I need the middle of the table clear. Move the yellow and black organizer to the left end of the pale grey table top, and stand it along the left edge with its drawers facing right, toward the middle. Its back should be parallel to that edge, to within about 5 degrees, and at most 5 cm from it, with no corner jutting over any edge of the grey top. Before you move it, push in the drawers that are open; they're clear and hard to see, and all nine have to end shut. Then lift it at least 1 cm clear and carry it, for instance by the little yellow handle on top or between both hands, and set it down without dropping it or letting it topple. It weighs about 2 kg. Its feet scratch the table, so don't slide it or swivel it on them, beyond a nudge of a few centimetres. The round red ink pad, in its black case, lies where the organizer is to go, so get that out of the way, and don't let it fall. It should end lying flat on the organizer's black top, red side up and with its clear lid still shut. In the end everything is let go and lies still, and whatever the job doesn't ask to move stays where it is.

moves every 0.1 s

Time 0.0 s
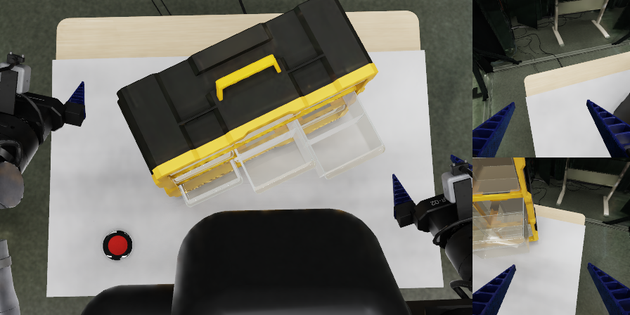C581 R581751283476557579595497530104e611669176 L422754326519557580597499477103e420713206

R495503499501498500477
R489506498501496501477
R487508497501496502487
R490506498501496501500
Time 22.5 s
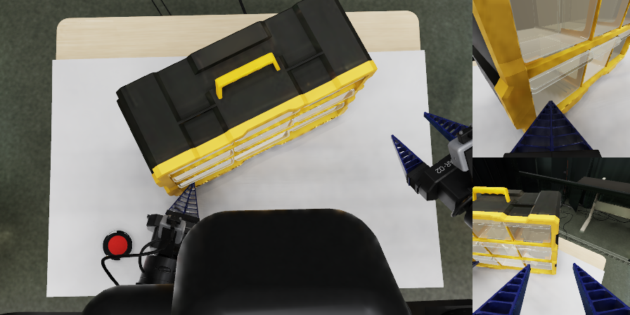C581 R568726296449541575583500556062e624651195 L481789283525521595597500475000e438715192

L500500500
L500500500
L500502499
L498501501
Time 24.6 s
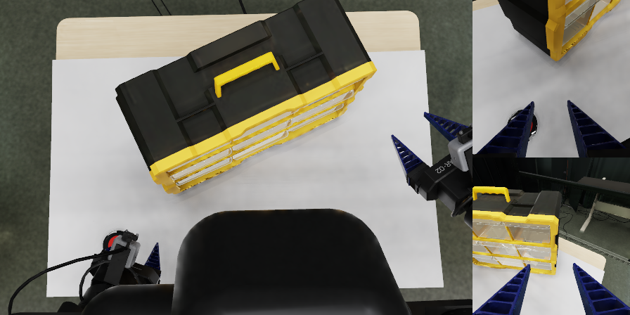C581 R568726296449541575583500556062e624651195 L457784253524571566594501465052e441690158

L466493487483501507520e505497498
L470493488483503508514
L482495495491501504508
L484494498493501503514e482502504
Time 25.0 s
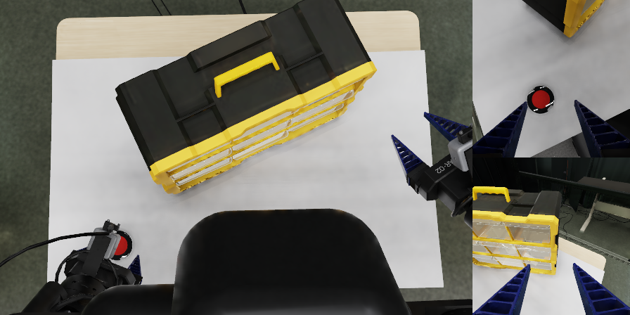C581 R568726296449541575583500556062e624651195 L447783249519585550593500463071e442690158

L483497492489502504513e474502506
L482495495490503505508
L490497498495501503500
L493502500497501502510
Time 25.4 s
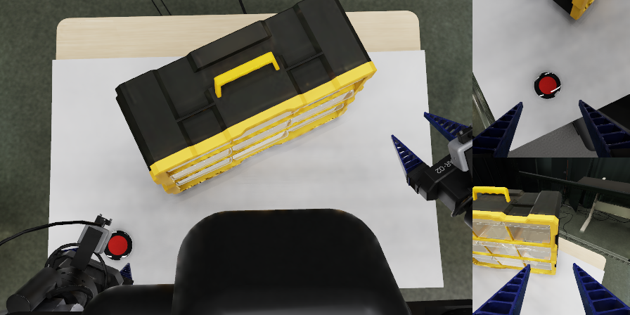C581 R568726296449541575583500556062e624651195 L442782246516591539592500461083e435691161

L494507499496501501510e484505508
L493508500496500502506e482505509
L496507499496501502500
L498506499497501501500
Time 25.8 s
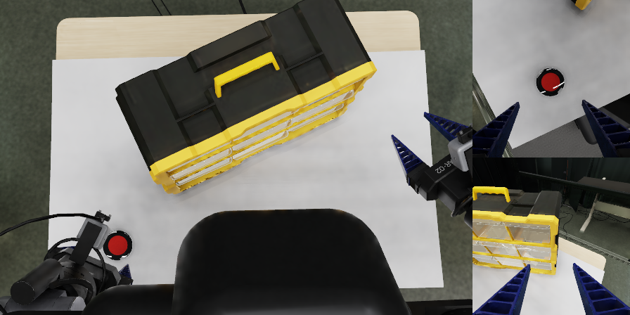C581 R568726296449541575583500556062e624651195 L440784246514593534592500461091e430694164

L496506500497501501500
L496507499496501501500
L496504500
L497502499
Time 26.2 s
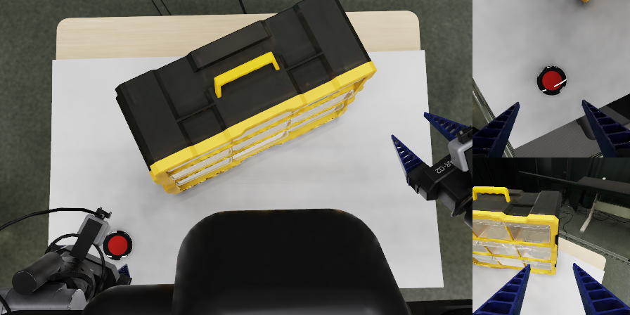C581 R568726296449541575583500556062e624651195 L439786246514594531591500460091e429696166

L498501499
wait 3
L500506502
L502512504
L505518506
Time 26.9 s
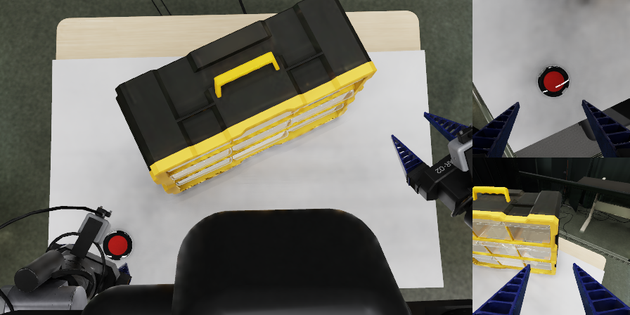C581 R568726296449541575583500556062e624651195 L438790247513594531592500460091e429697167

L506520506
L506518506
L504510503e494503506
L504508503e492502506
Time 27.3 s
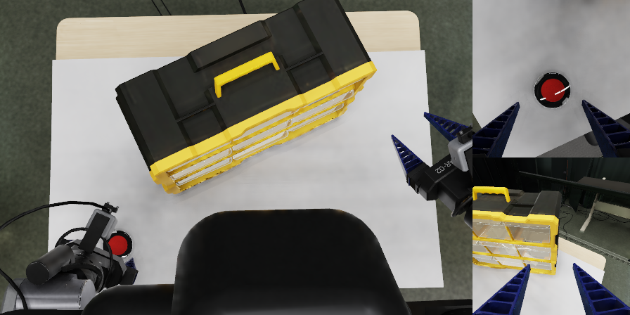C581 R568726296449541575583500556062e624651195 L440796249514594531592500460091e429700171

L502509502
L504509503
L503508502
L504507502
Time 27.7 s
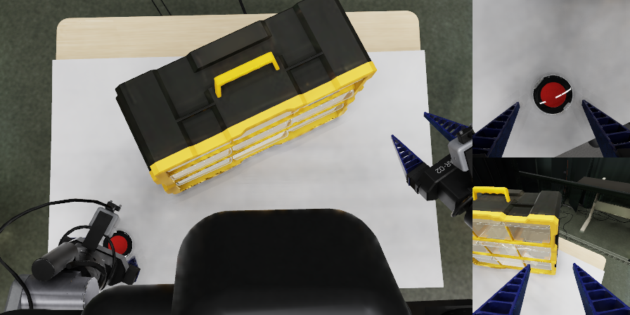C581 R568726296449541575583500556062e624651195 L440799250514594531592500460091e428702173

L503507502
L503506502e494502505
L503505502e493501505
L502503501
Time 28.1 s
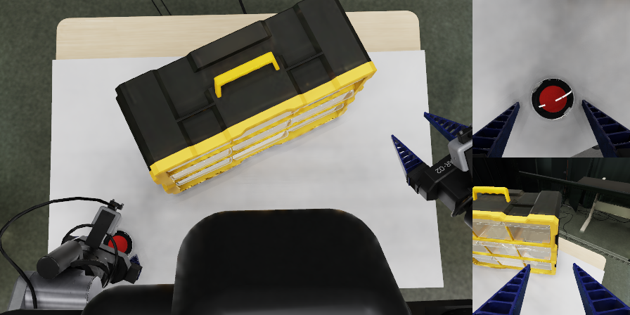C581 R568726296449541575583500556062e624651195 L441801251514594531592500460091e427702174

L502501500
hold
hold
L501501499500500500460
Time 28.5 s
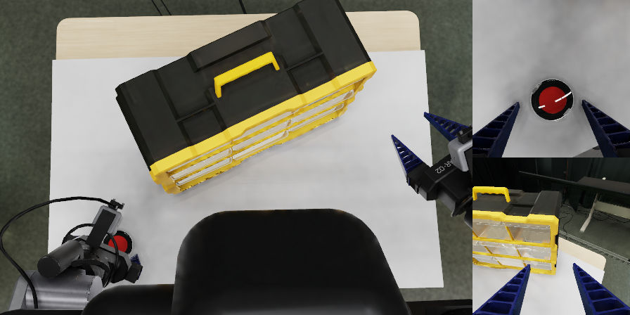C581 R568726296449541575583500556062e624651195 L441801251514594531592500460084e427703174

L501501499500500500460
L500500499500500500462
L500500500500500500481
L500500500500500500481
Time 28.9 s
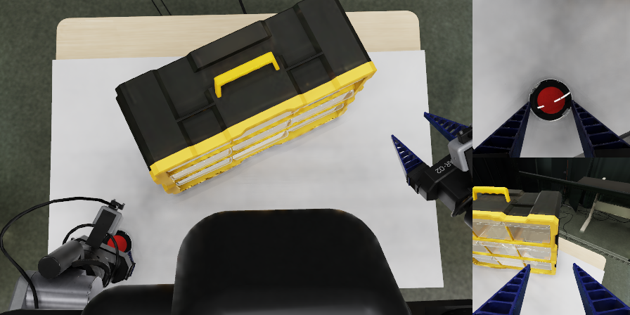C581 R568726296449541575583500556062e624651195 L441801251514594531592500460059e427702174

L500500500500500500481
L500488503
L500477506
L500460516
L500449521501499500490
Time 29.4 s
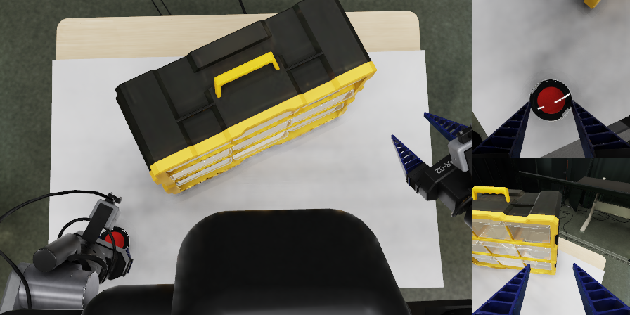C581 R568726296449541575583500556062e624651195 L442790254514595529592499460059e425702175

L500444528
L500445529501499500490
L500445530
L501444531
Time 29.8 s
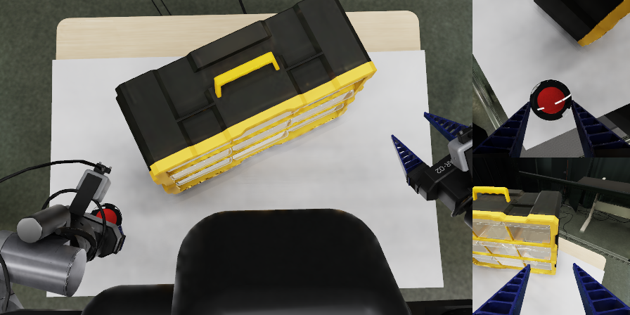C581 R568726296449541575583500556062e624651195 L442769263514595529592498462059e421705183

L500444531503500501490
L500444531503499501490
L500445530
L500445530e451481568
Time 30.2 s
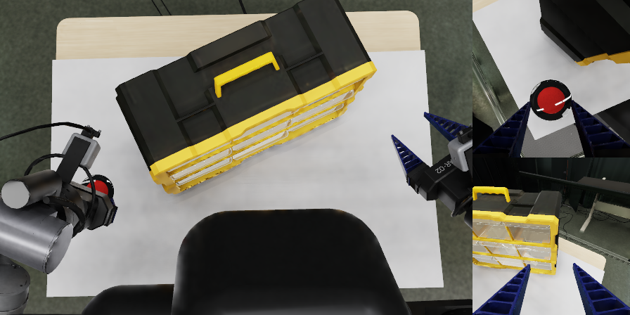C581 R568726296449541575583500556062e624651195 L443747274513595530593498464059e413707203

L500444530502499500490e432455571
L497445529502500502490
L503446529
L504447530e476445559
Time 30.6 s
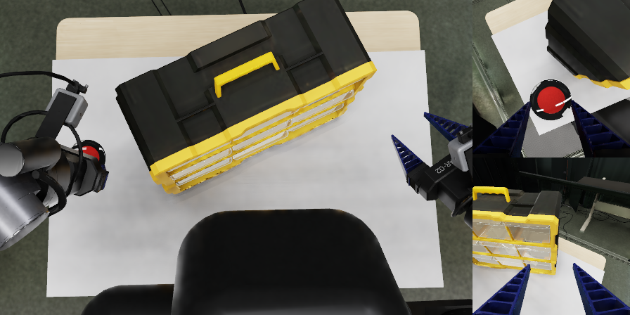C581 R568726296449541575583500556062e624651195 L444725285513594530593498464059e394689230

L517455531502499501490e490448561
L529462532
L535479523
L535493516e518481540
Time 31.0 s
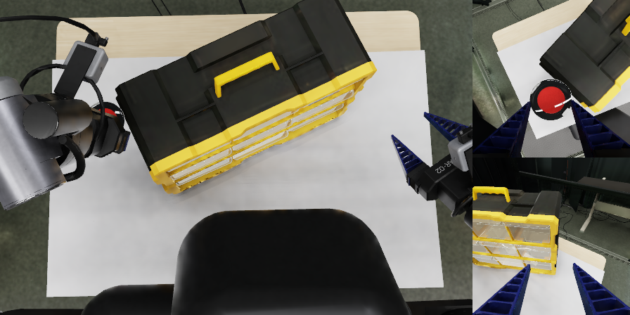C581 R568726296449541575583500556062e624651195 L455713295512594532594499466059e396675252

L531500510499500501490e516484531
L522499509
L517504507
L513509505e503491507
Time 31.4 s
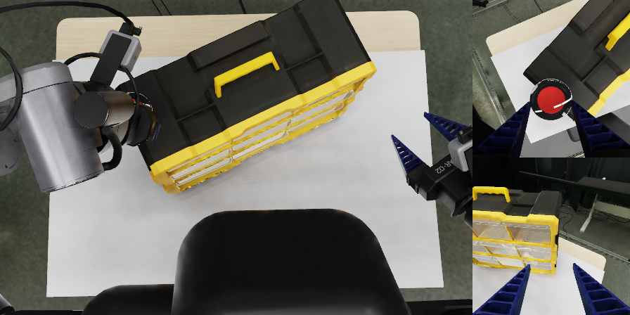C581 R568726296449541575583500556062e624651195 L464714298512594531594500466059e401672260

L511509503e499486505
L506507503
L506506502
L506504502e499489503
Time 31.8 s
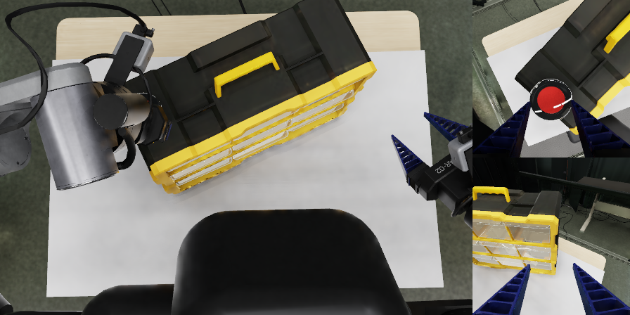C581 R568726296449541575583500556062e624651195 L467718299511594531594500466059e401669262

L506503502e498483504
L504503503
L505505502
L505503502e500489503
